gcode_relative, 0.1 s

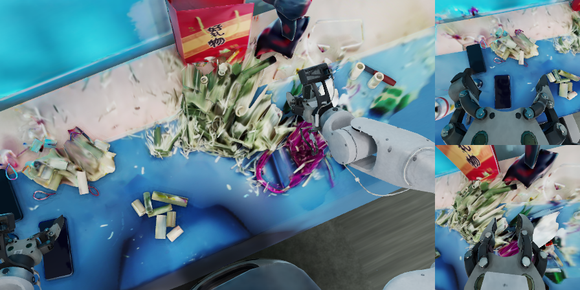R 497 -358 122, 80 8 -60, -5 -98 -20, 43. L 447 352 179, 76 -21 -62, -24 -97 3, 121. Camera 226 -12 1148, 22 -10 -97, -40 -91 0

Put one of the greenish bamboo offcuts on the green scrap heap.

T1 G91 G1 X2.3 Y16.3 Z-0.3 A0.5 B1.2 C1.6 S43.8
